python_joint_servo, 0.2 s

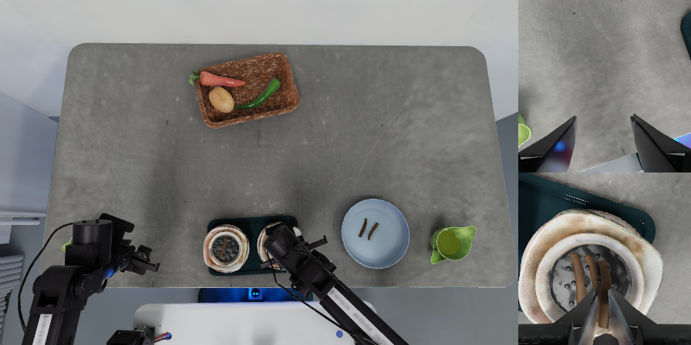R joints 43 93 69 -55 5 23, 242 -90 83, 16 6 -99, 34 -94 -1, 9. L joints -3 76 67 -70 3 17, 251 280 144, 16 -7 -98, -35 -94 0, 44. Camera 303 -6 853, 18 -1 -98, -1 -100 1
right.servo_j([0.747, 1.615, 1.200, -0.968, 0.082, 0.406])
right.gripper.move(0.009)
left.servo_j([-0.044, 1.319, 1.175, -1.229, 0.049, 0.304])
left.gripper.move(0.044)

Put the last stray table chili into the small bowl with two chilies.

right.servo_j([0.747, 1.615, 1.202, -0.969, 0.082, 0.407])
right.gripper.move(0.024)
left.gripper.move(0.045)
